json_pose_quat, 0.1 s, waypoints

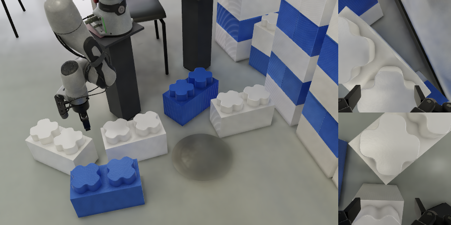R 123 -642 270, -14 4 -99, -93 35 15, 88. L 407 616 389, -3 6 -100, 84 54 0, 88. Camera 1220 -1088 1367, -54 48 -69, 69 72 -5
{"right": {"position": [0.123, -0.642, 0.270], "rotation": [0.046, 0.568, -0.820, -0.057], "gripper": 0.088}, "left": {"position": [0.407, 0.616, 0.389], "rotation": [0.029, -0.478, -0.878, -0.018], "gripper": 0.088}}

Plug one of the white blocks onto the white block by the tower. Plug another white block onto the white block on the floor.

{"right": {"position": [0.084, -0.722, 0.264], "rotation": [0.028, 0.566, -0.823, -0.043]}, "left": {"rotation": [0.030, -0.483, -0.875, -0.021]}}
